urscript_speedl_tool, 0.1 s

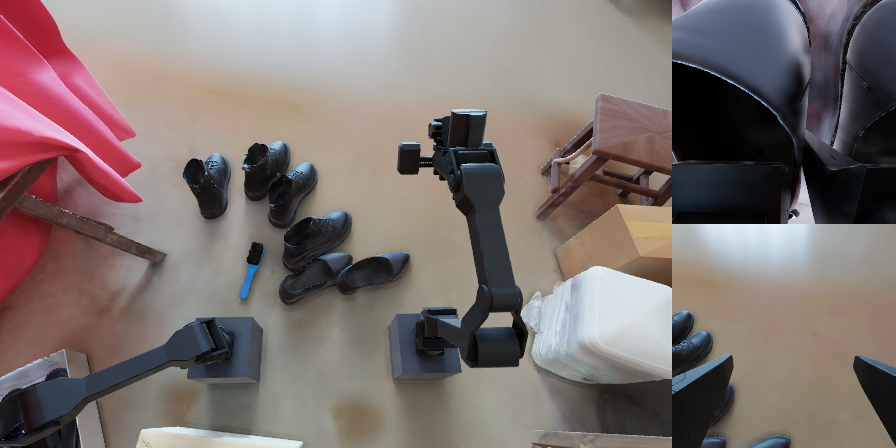R 222 647 514, -2 64 77, 100 0 2, 86. L -690 1021 -60, 4 96 27, -87 16 -46, 3. Camera 1085, 1 89 46, 100 -1 0

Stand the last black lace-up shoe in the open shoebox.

speedl(in_tool([0.000, 0.000, 0.000, 0.00, 0.00, 0.00]), a=5) # right
rq_move(0) # right
speedl(in_tool([0.000, 0.000, 0.000, 0.00, 0.00, 0.00]), a=5) # left
rq_move(255) # left
